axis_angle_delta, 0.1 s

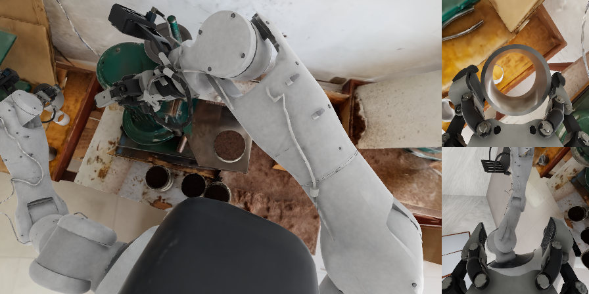R 293 253 569, -36 78 -51, 53 -28 -80, 90. L 317 751 158, 41 47 -78, 85 -50 14, 99. Camera 184 12 988, 22 9 -97, 36 -93 0

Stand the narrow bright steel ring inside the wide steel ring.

right position: 0.0 0.0 0.0; gripper: 9.0
left position: -3.1 1.0 -5.0; rotation: 0.09 0.69 0.72 9.2; gripper: 7.8
